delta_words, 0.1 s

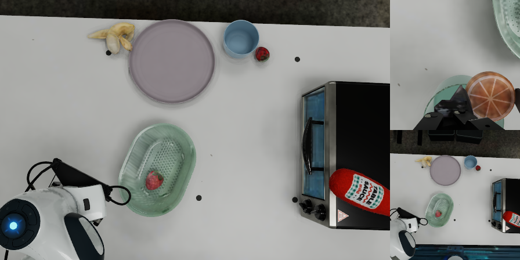R -240 867 -93, 0 100 0, 82 0 -57, 52. Camera 1013, 3 100 9, 100 -3 0

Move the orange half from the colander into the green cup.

R left 40 down 2 near 22 tipaway 0 close 40
